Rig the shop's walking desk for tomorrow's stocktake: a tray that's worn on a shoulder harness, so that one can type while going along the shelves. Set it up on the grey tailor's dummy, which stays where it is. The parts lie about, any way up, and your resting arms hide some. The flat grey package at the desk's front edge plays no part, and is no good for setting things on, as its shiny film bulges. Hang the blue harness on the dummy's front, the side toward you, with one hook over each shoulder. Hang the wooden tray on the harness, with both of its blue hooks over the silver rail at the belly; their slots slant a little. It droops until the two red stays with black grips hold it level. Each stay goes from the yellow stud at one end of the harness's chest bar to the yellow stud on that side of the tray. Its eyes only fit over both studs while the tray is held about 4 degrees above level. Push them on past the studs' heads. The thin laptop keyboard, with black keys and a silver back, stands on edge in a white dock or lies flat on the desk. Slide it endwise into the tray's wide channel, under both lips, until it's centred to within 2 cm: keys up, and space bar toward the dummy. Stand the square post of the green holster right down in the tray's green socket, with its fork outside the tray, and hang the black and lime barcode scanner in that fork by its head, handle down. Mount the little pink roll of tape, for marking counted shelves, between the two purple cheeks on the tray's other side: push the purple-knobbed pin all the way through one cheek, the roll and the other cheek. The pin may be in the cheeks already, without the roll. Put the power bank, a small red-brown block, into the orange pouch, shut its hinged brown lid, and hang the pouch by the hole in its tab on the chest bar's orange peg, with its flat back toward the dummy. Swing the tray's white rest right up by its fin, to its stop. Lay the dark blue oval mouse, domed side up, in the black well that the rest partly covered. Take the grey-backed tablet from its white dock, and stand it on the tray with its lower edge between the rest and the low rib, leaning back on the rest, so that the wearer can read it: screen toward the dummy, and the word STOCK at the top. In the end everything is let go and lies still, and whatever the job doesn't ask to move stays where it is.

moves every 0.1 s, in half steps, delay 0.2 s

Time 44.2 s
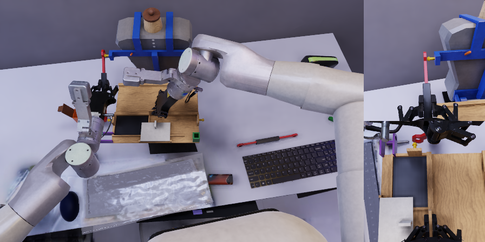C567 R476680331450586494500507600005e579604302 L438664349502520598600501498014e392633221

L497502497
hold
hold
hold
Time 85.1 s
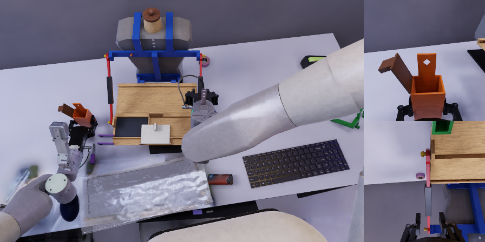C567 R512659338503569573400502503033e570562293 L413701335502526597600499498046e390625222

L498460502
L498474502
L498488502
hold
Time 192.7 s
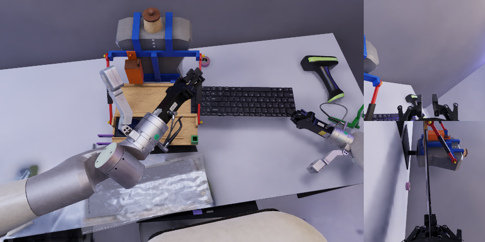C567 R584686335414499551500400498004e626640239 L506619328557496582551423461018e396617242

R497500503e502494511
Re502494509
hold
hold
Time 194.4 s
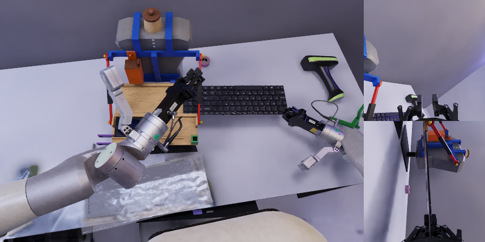C567 R578686337414499551500400499005e625641240 L506619328557496582551423461018e396617242

R484502499
R484502499
R482502498
R482502496
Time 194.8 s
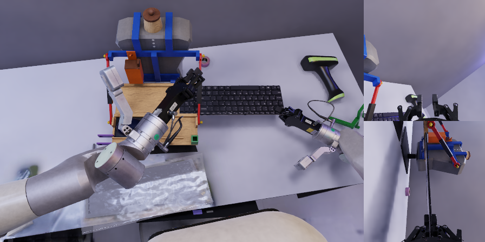C567 R574686337414499551500400499005e625641240 L506619328557496582551423461018e396617242

R484502497
R488502497
R486502499
R484502499
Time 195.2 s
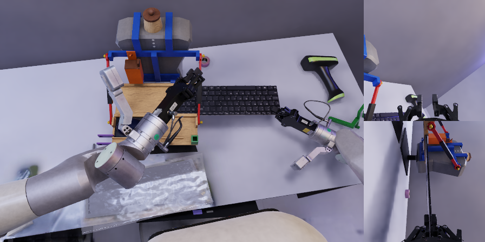C567 R572686337414499551500400499005e625641240 L506619328557496582551423461018e396617242

R484502499
R484502497
R484502497
R482502498
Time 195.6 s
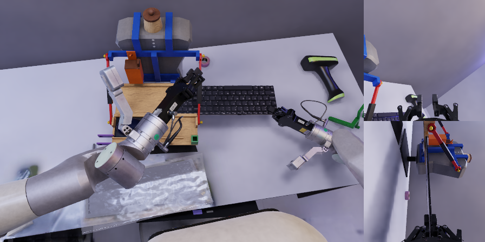C567 R569686337414499551500400499005e625642239 L506619328557496582551423461018e396617242

R482502498
R484500499
R484502499
R484502499
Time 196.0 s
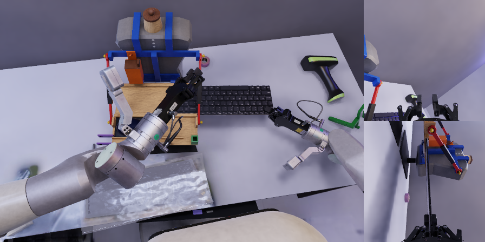C567 R566686337414499551500400499005e624642239 L506619328557496582551423461018e396617242

R484502497
R484502497
R482502498
R486502497
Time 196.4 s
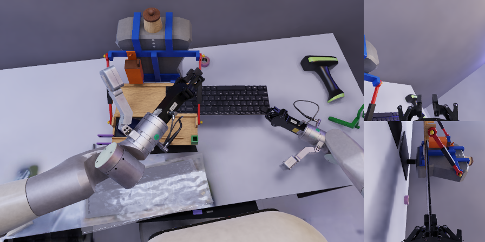C567 R563686337414499551500400499005e624643238 L506619328557496582551423461018e396617242

R488502497
R486502499
R482502498
R482502498e502498502
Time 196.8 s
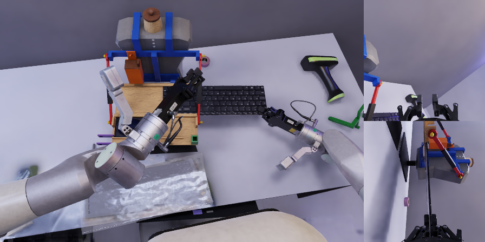C567 R561686337414499551500400499005e623644238 L506619328557496582551423461018e396617242

R484502499e501498504
R484500499
R482500498
R482502496
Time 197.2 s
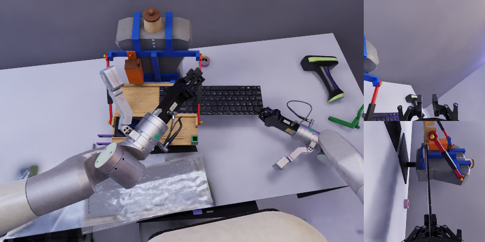C567 R558686337414499551500400499005e623644238 L506619328557496582551423461018e396617242

R482502496
R482504496
R480504496
R480502498
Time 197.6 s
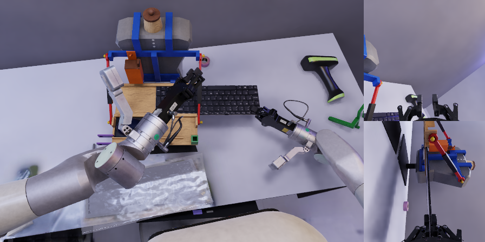C567 R555686337414499551500400499005e623644238 L506619328557496582551423461018e396617242

R482502498
R486502497
R486502497
R482502496
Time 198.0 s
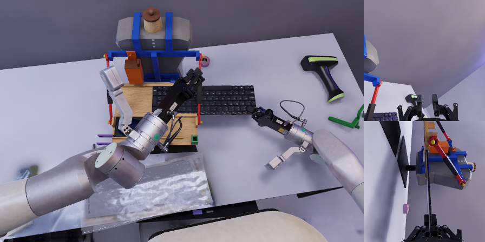C567 R552686337414499551500400499005e622645238 L506619328557496582551423461018e396617242

R480502498
R482504498
R482504498
R482502498
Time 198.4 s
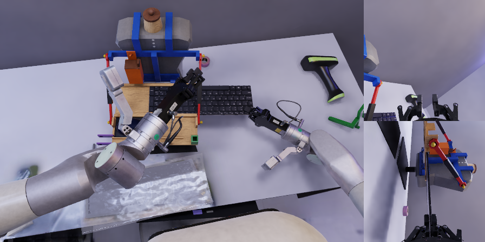C567 R549686337414499551500400499005e621646237 L506619328557496582551423461018e396617242

R482502496
R482502496
R480502498
R480502498
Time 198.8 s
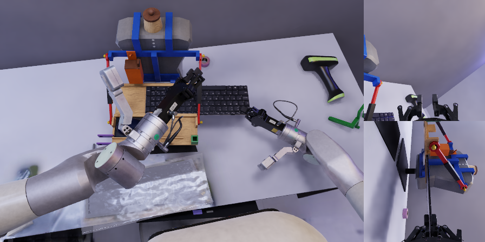C567 R547686337414499551500400499005e621647237 L506619328557496582551423461018e396617242

R482502498
R482502496
R482504498
R484504497
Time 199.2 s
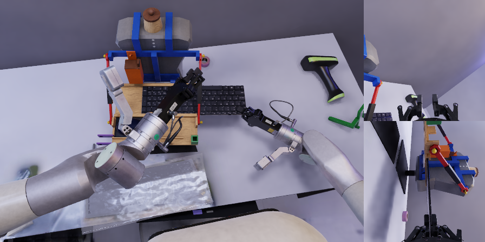C567 R543686337414499551500400499005e620648237 L506619328557496582551423461018e396617242

R490502498
R497502497
R497502497
R497502497
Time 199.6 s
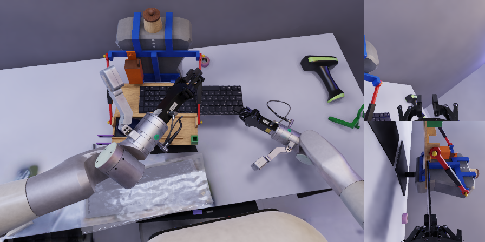C567 R542686337414499551500400499005e619649237 L506619328557496582551423461018e396617242

R498502498
R498504498
R498504498
R498504498
R498504498
R498504498
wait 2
R494502499
R488500497
R486498499
R484498499
R484500499
R484500499
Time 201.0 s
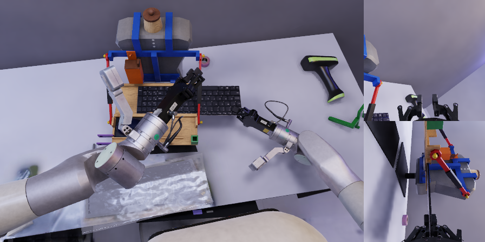C567 R540686337414499551500400499005e618649237 L506619328557496582551423461018e396617242

R482498498
R482498498
R482500500
R484500500
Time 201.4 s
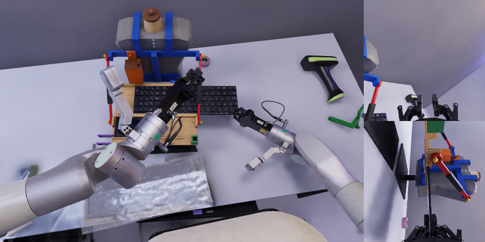C567 R537686337414499551500400499005e617650237 L506619328557496582551423461018e396617242

R488500499
R486500499
R484498499
R482498498
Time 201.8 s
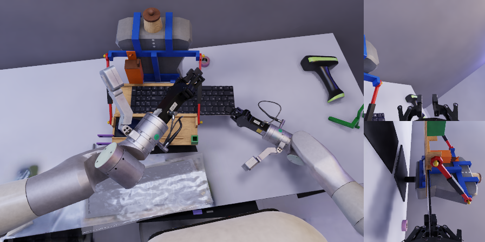C567 R534686337414499551500400499005e616651237 L506619328557496582551423461018e396617242

R484500499
R482500500
R482500500
R482500498
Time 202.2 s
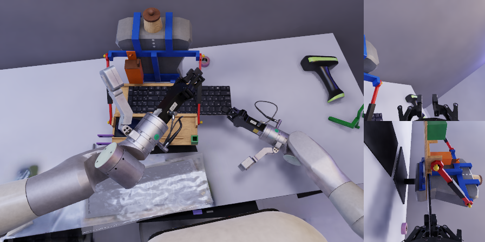C567 R531686337414499551500400499005e615652237 L506619328557496582551423461018e396617242

R484500499
R484500499
R484500499
R482500498
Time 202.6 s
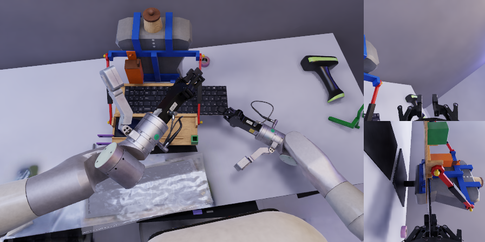C567 R528686337414499551500400499005e614653238 L506619328557496582551423461018e396617242

R482500500
R482500500
R488500499
R488500499
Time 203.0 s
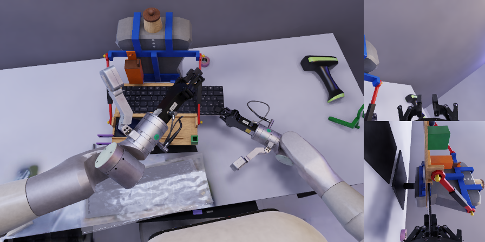C567 R525686337414499551501400499005e613654238 L506619328557496582551423461018e396617242

R486500499
R482502498
R482502498
R482502498
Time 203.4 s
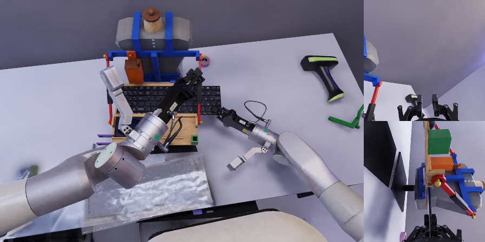C567 R523686337414499551501400499005e612655238 L506619328557496582551423461018e396617242

R484502499
R484502499
R484502499
R482502498
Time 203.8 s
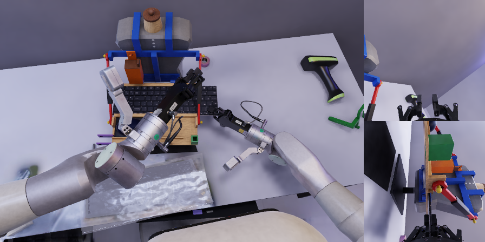C567 R520686337414499551501400499005e610656238 L506619328557496582551423461018e396617242

R482502498
R482502498
R484502499
R484502499
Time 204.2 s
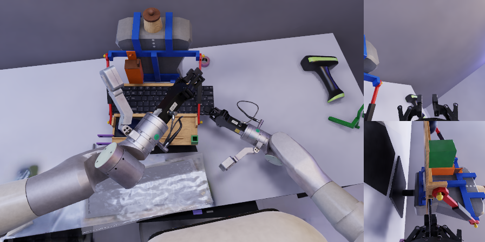C567 R517686337414499551501400499005e609657239 L506619328557496582551423461018e396617242

R486502499
R492502498
hold
hold
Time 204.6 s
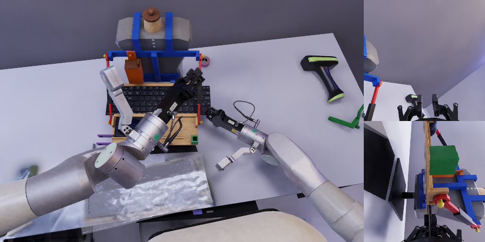C567 R514686337414499551501400499005e607658239 L506619328557496582551423461018e396617242

hold
R498502498500498498514
R498502498500498498514
R502500500500500500510
R505496505
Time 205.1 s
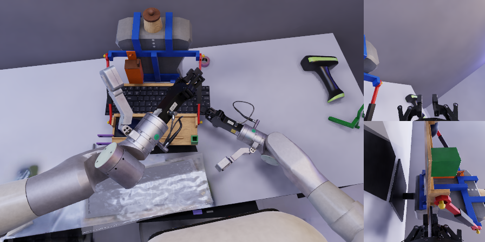C567 R514686336414500550500400499012e607658239 L506619328557496582551423461018e396617242

R503494505
R503494505
R503494505
R517494496
R529494490
R532498487
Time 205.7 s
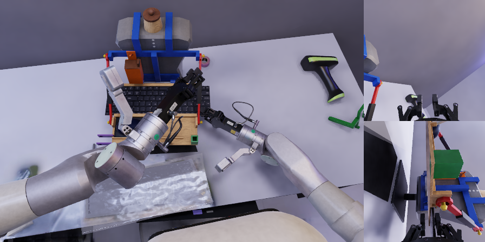C567 R514686336414500550500400499018e608658238 L506619328557496582551423461018e396617242

R520498492
R516496493
R516494493
R518496494
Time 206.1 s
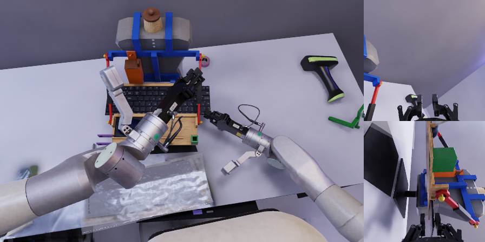C567 R518687334414500550499400499018e611656237 L506619328557496582551423461018e396617242

R515496495
R515494495
R516494493
R513496495
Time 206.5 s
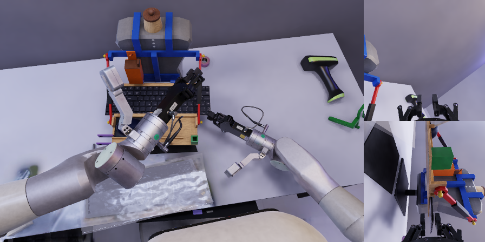C567 R521687332414500550499400499018e612655235 L506619328557496582551423461018e396617242

R508496500
R503494503
R503494503
R503494503
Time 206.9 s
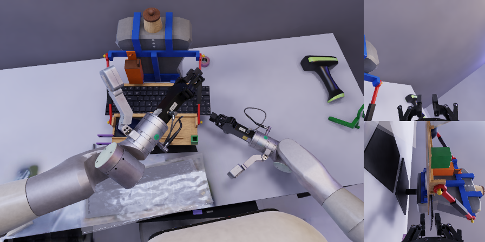C567 R523687331414500550500400499018e614654234 L506619328557496582551423461018e396616242

R502494502
R502494502
R502494502
R503494503
R503494503
R502496502
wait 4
L489514504495502505518
L476530507490502510518
L457540509485502513511
L452548504482502517500
L456536505486500515500
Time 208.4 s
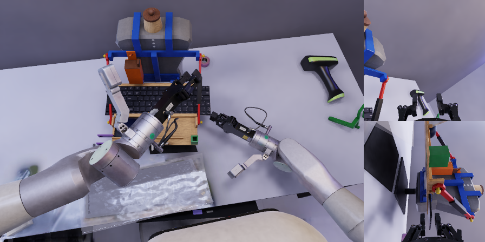C567 R523686331414500551500400499018e614654234 L503624329559504581554424465035e394615239

L458536497484502515500
L451544491482502518500
L446544492482500518500
L448542486482500517500e486498462
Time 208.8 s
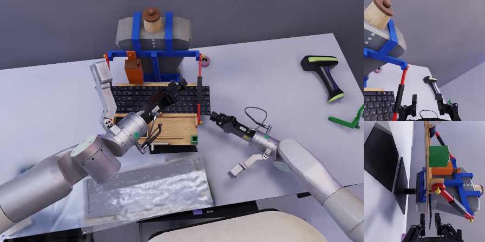C567 R523686332414499551500400499018e614654234 L494633328559521578562427473035e390612232

L447542482482500518500e486502460
L447542480480500516500
L450540477482500517500
L446540476482498517500
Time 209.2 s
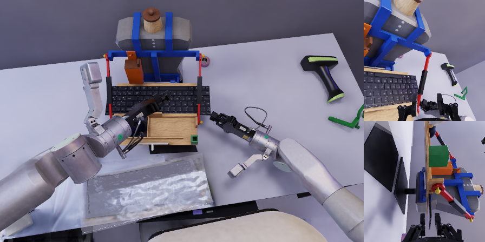C567 R523686332414499551500400499018e614654234 L484643324556540573571432482035e387610225

L449540472482500517500
L449540472482500518500
L447540472482498518500
L447540470482498518500
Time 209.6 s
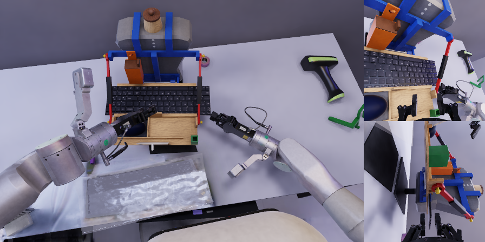C567 R523686332414499551500400499018e614654234 L473652319550556566579440491035e386608219

L465524480490500510500e498506483
L467524481490500510500e498508483
L455538472484500515500
L450540468484500517500
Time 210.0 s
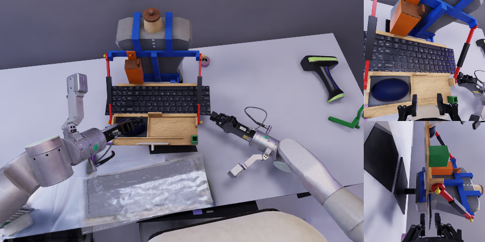C567 R523686332414499551500400499018e614654234 L464659313543568559586448497035e385607215

L464526480489498512500
L465528480489498512500
L455538472484500515500
L448544468482500517500
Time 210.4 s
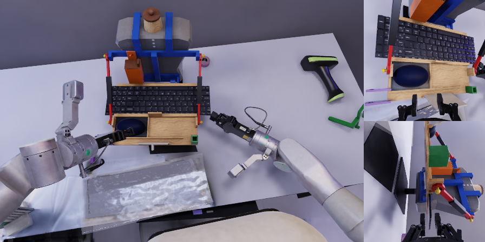C567 R523686332414499551500400499018e614654234 L456666308535578552591458502035e385607212

L464530480490500510500
L465530482490500510500
L454542478484500515500
L448548476484500517500
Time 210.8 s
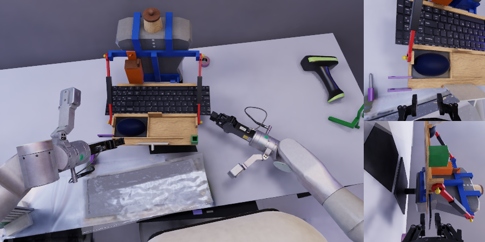C567 R523686332414499551500400499018e614654234 L447673303527586544594467506035e384607210

L467534482489500512500
L466538488487500512500
L457548489484502515500
L453552490484502517500e504520521
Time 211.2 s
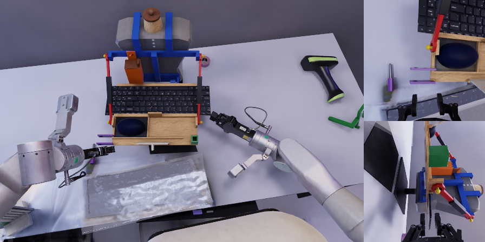C567 R523686332414499551500400499018e614654234 L438681299518592535597478508035e384607211

L467538491487500512500e503518515
L477532495490500508500
L476530497490502510500
L478530497492502508500
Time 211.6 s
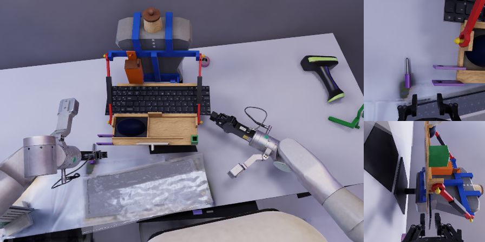C567 R523686332414499551500400499018e614654234 L430690297508596526599489510035e385610214

L484524497492500507500
L489520495493500505500
L492516498495502503500
L490514498497502503500
